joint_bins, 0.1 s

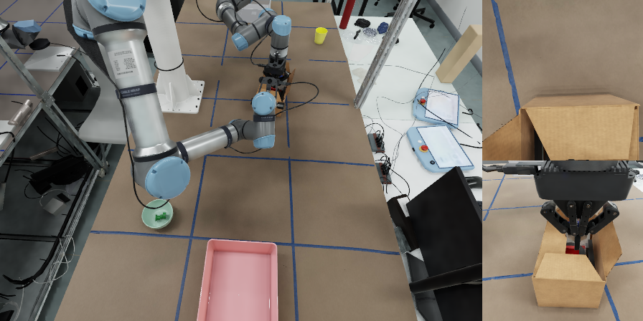R joints 51 -76 92 -13 131 9, 481 -243 204, 12 73 -67, 99 -17 0, 45. L joints -35 -157 -71 -83 -113 37, 515 -64 160, 1 0 -100, -98 21 -1, 0. Camera 413 -1115 1010, -4 57 -82, 100 6 0

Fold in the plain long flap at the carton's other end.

128 128 128 128 128 128 128 123 123 138 125 125 132 0
